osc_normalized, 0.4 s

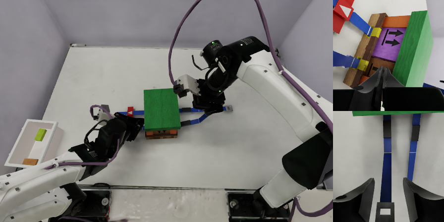R 300 -126 172, -6 33 -94, 100 9 -3, 47. L 277 107 95, 83 -22 -50, 37 -46 81, 0. Camera 9 3 706, 45 1 -89, 2 -100 -1

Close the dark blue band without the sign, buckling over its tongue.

[-0.004, -0.077, 0.068, 0.650, 0.030, 0.005, -0.04, 0.000, 0.000, 0.000, 0.000, 0.000, 0.000, 1.00]
